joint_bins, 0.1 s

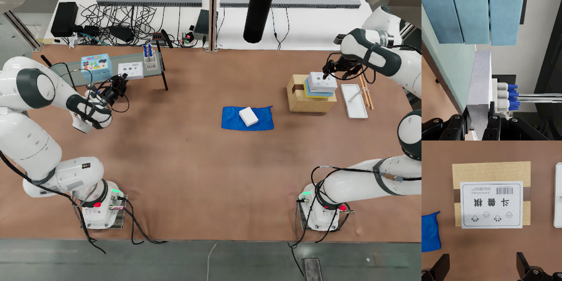R joints 20 -10 -24 -126 -3 117 -2, 502 -568 308, 1 3 -100, -2 -100 -3, 88. L joints 15 14 -7 -152 -143 103 83, 573 455 199, 89 -46 -1, 1 0 100, 25. Camera -204 25 1159, 40 -2 -91, 1 -100 2

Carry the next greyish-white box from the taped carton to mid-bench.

128 128 128 128 127 128 129 254 128 128 128 128 128 128 128 0
